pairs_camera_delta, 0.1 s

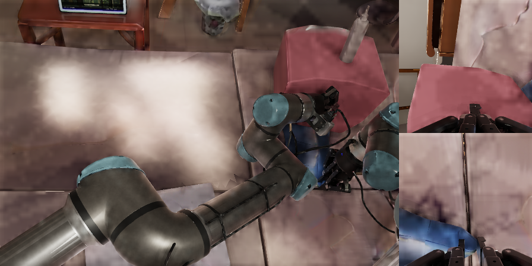R 352 143 986, -26 57 78, 0 80 -60, 20. L 391 -82 1013, 75 -9 65, -43 68 59, 0. Camera 868, 11 -59 -80

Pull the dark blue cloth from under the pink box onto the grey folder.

R: position x=-2 y=+25 z=-20 rotation rx=-0.5 ry=+0.4 rz=-0.4 grip=-20 | L: position x=+0 y=+0 z=+0 grip=+1
